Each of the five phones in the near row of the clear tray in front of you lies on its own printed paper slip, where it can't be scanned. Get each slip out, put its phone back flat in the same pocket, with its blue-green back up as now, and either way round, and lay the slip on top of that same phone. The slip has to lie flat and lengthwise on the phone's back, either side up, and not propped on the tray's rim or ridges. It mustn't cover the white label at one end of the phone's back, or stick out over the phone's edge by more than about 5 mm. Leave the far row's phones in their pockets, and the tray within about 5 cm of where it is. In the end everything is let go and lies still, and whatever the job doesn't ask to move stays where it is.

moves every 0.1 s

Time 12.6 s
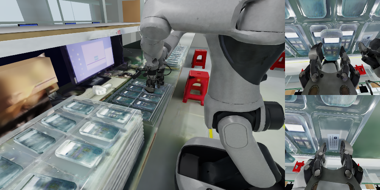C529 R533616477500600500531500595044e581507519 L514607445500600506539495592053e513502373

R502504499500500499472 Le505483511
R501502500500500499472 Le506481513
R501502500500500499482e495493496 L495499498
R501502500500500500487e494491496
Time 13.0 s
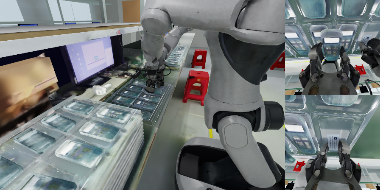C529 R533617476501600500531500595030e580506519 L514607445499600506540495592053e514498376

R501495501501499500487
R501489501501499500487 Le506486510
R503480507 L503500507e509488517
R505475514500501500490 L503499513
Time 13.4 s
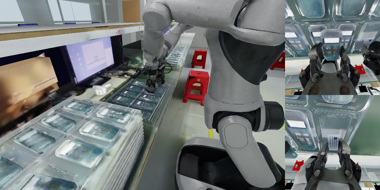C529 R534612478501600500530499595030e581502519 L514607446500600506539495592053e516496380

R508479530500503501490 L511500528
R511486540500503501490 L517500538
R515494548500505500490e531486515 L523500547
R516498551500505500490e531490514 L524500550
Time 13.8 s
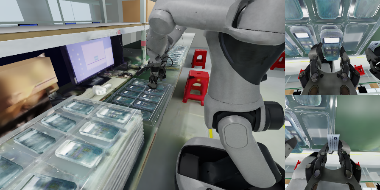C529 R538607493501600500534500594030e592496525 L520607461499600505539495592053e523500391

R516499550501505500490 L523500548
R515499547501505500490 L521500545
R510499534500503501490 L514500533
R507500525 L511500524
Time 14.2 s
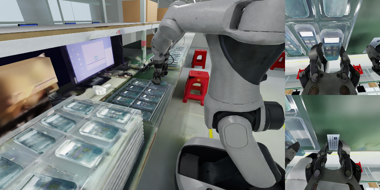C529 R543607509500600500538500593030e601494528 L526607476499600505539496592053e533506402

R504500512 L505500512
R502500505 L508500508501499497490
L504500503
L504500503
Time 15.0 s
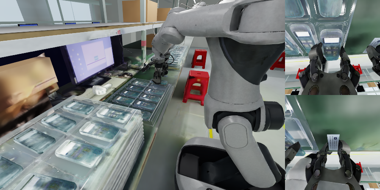C529 R544607511500600500538500592030e603494529 L528607478500600505538495592053e535511403

hold
hold
hold
L500513500
L500526500
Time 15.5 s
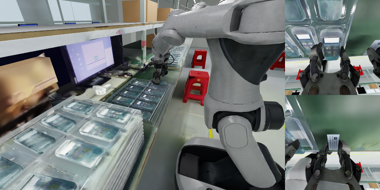C529 R544607511500600500538500592030e603494529 L526610478498600506539496592053e535514403

L505527499
L508521500501499497490
L505511500
L502506500
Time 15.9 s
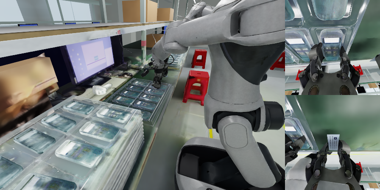C529 R544607511500600500538500592030e603494529 L528617478500600506539494592053e537522402

L500502500500500500514
L501501500500500499510
L501494500500500500507
L501488500
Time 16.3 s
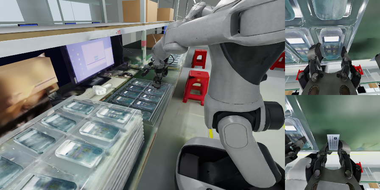C529 R544607511500600500538500592030e602494529 L528615478500600506539494592062e536521401

R498500493 L497480494
R496500486500501500490 L493476486499500500500
R491500470 L486480473
R488501459 L483487464499500501500
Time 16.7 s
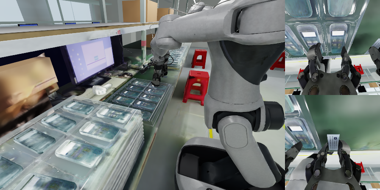C529 R542606504500600501540499591030e599495527 L525608471500600505539495592062e527515394

R486501450 L480494455498499501500
R486502447 L478498451497500502500
R487502448 L478500452497500501500
R488502451 L481500456497500501500
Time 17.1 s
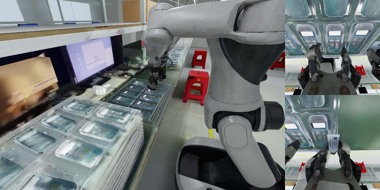C529 R536606485500600501540499592030e588498523 L517607453499600502539499592062e517508381

R491506464 L486500468
R493510474 L490500477e494483489
R497514488 L495500489e499482500
R500515494e487501491 L495500494
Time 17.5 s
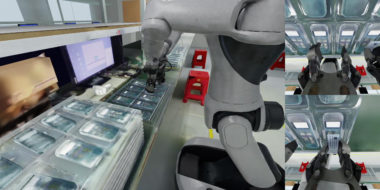C529 R534610476500600500539500592030e582502520 L514607445499600501539500592062e514503376

R501513498e488496491
R500509501
R498504501 Le505486510
R499502500 Le506482512
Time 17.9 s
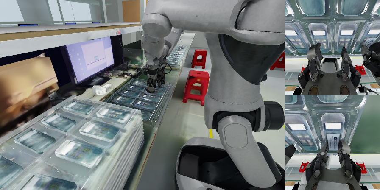C529 R534613476500600500539500592030e579500518 L515607445499600501539499592062e515501377

R500501499500500499514e493491493 L496499498
R501501499500500499511e491489492
R498493501501500500508
R499487500 Le508484512
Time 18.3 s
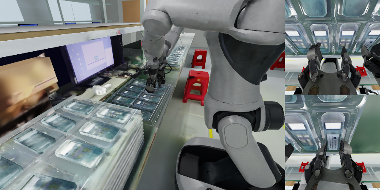C529 R534612476501600501539499592039e578497516 L515607445499600501539499592062e516499379

R500486503 L501500504e510483517
R501488508e502479497 L498499506
R502491517e504478498 L504500515
R502492524 L509500520
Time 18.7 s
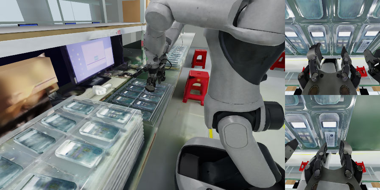C529 R534608480501600500539500592039e580492517 L515607448497600500539501592062e519496385

R502495526 L512500523
R503498525 L512500523e516501523
R502500520 L509500519e514499519
R502500515 L505500513
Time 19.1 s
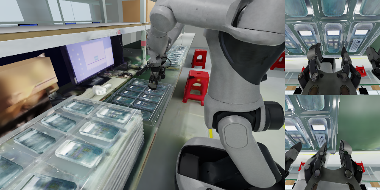C529 R535607488501600501539499592039e583490518 L519607456498600500539501592062e523497391

R500499508 L501500507
R500499504 L502501503
hold
hold
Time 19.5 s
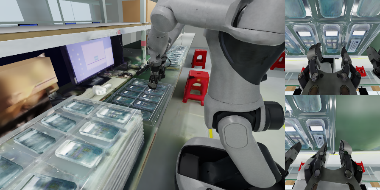C529 R535607490501600501539499592039e584489519 L519607457498600500539501592062e524498392

hold
hold
hold
hold
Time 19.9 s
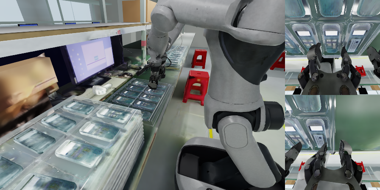C529 R535607490501600500539499592039e584489519 L519607457498600500539500592062e524498392

hold
hold
hold
L500511500
L500523499
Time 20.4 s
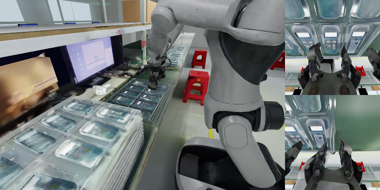C529 R535607490501600500540499592039e584489519 L519609458498600501539500592062e524499393

L502526498
L502521498
L501512500499500500495
L501507499499500500495
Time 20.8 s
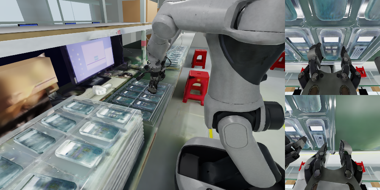C529 R535607490501600500540499592039e584489518 L519616457498600500539500592059e525504394

L501502500500500500479
L501501499500500500481
Re497495496 L501494499500500500488
Re497495496 L501487499500500499488
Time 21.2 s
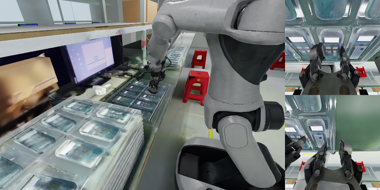C529 R535607490501600500540500592039e583488518 L519615457498600500539501592052e525503394

R497500494 L497480493500500499488
R494500486 L494477486
R489501471 L488482473
R485501461 L484487464
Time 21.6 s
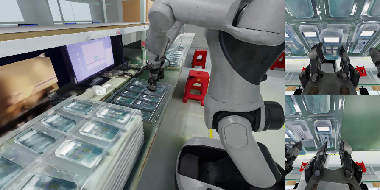C529 R532606483501600501540499591039e579489515 L516608450498600501540500592052e521495387

R482501452 L481494455
R481502449 L479498451
R482502451 L481500452
R483502454 L482499455
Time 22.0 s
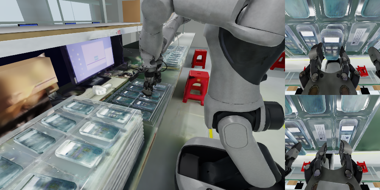C529 R524606465501600501540499592039e569493506 L509607432498600501540500592052e515489374

R488502465 L487499467
R492502474e484494475 L490500476
R497502488e490491483 L496500490
R498500498 L498500496
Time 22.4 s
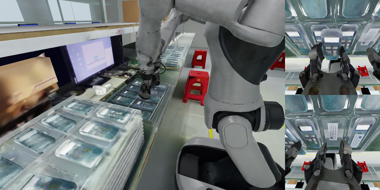C529 R521606456501600500540500592039e564493499 L505607424498600500539500592052e513487368

hold
hold
hold
R494506501
R487511503
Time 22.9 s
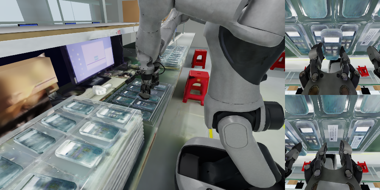C529 R519607457501600500540500592039e563493498 L505607424498600500539500592052e513487368

R491517502
R498521500e492507488
R502521499e492506489
R502518501
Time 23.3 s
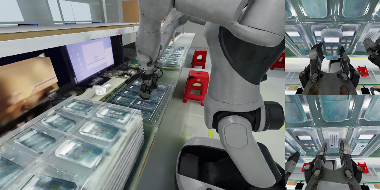C529 R517614457500600500540500592039e560496494 L505607424498600500539500592052e513487368

R502513500 Le503495505
R502508499 Le503495505
R501504500500499500477
R501502500500499500477e497495493
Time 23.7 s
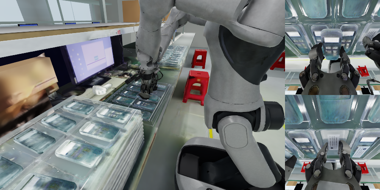C529 R517617457501600500539500592031e559497494 L505607424498600500539500592052e513486369

R501502500500500500484e497494492
R501501500501500500487
R501495500500500500487
R501488499500500500487
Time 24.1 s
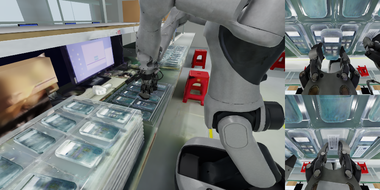C529 R518616457501600501539499592029e559495493 L505607424498600500539500592052e514486370

R503479507 L503500507
R506474514 L506500514
R513479528 L512500528
R518485538 L516500538
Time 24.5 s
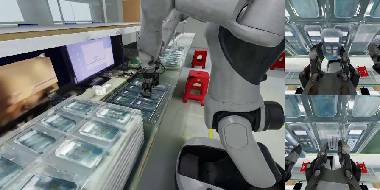C529 R522608464500600501538499592029e564488498 L508607431498600500539501592052e515488375

R524493546 L521499547
R525496549 L522500549
R525498547 L521500548
R523498544 L520500544
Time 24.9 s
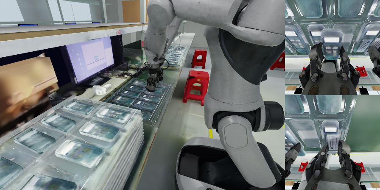C529 R531607482500600501538499592029e574483508 L516607449498600500539501592052e521493387

R518499533e523497520 L515500533
R513499523e518500516 L511500523
R506499510 L504500511
R502498503 L502500504
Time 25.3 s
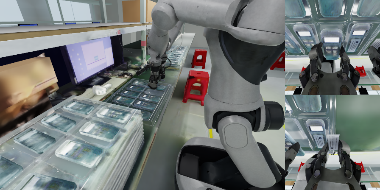C529 R535607490501600501539499592029e579483513 L519607457498600500539500592052e525496393

hold
hold
hold
hold
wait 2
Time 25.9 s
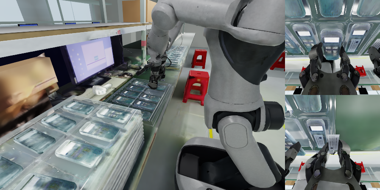C529 R535607490500600501539499592029e580483513 L519607457498600500539500592052e525497393

hold
hold
L500513500
L500525500
L501527499
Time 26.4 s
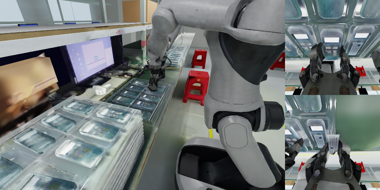C529 R535607490501600501539499592029e580483513 L519612457499600500539500592052e525500394

L501521500
L500511500
L500505500
L500502500500500500514
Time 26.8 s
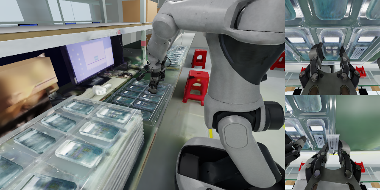C529 R535607490500600501539499592029e579483513 L519616457499600500539500592053e526504395

L500501500500500500511
L500494500500500501508
L500488500
R498500493 L497480494
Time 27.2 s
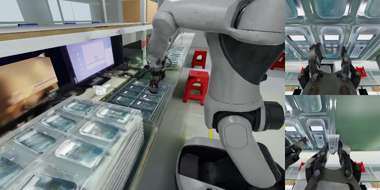C529 R535607490500600501540499592029e579483512 L520614457498600500539501592062e525501394

R496500486 L493476487
R492501471 L486480474e482479474
R490502460 L483486464e480480468
R487501451 L481493455
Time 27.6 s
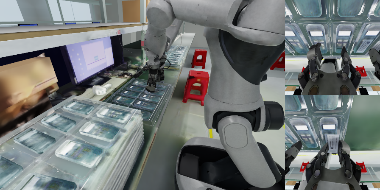C529 R532606478500600501540499592029e574484508 L515607445498600501539500592062e519493384

R485501449 L480497452
R486501450e478514480 L479500453
R487502453e479512479 L481500456
R491506465 L486499467
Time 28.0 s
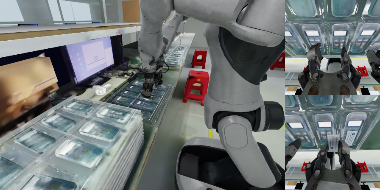C529 R526606460500600501540499592029e566488501 L508607428498600500539500592062e514488372

R493509475 L490499476
R498513488 L495499490
R500515495e491504488 L497500496
R501514500e493500488
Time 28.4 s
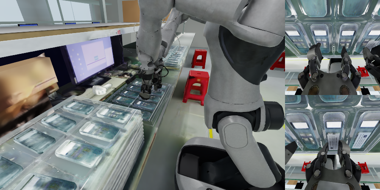C529 R525611455500600500540500592029e562491496 L506607424498600500539501592062e513487369

R500509502
R499504501 Le503496505
R500502500 Le503495505
R501502500500500500514
